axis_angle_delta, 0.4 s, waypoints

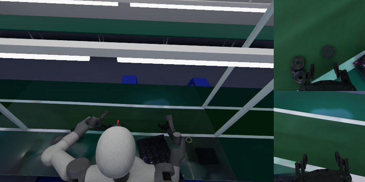R 468 -323 212, 80 20 -56, 28 -96 5, 70. L 506 250 60, 38 -20 -90, -46 -89 0, 50. Camera -127 -54 1246, 70 -1 -71, 2 -100 3

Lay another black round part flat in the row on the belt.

left position: -3.4 5.0 0.5; rotation: 0.09 -0.01 1.00 2.3; gripper: 4.9
